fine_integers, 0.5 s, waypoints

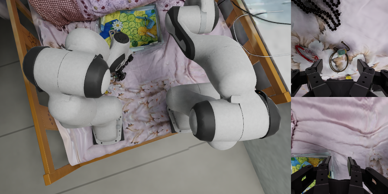R 340 -249 274, 0 0 -100, -100 4 0, 34. L 231 145 63, -22 27 -94, -78 -63 0, 70. Camera -102 9 1214, 15 -2 -99, -14 -99 0
34028,-24888,27445,-21746,22658,19,3380,23066,14458,6304,-26629,12655,4775,6999

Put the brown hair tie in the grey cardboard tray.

33968,-24901,27478,-21792,22674,-44,3362,23117,13721,5922,-26754,12682,4675,7016
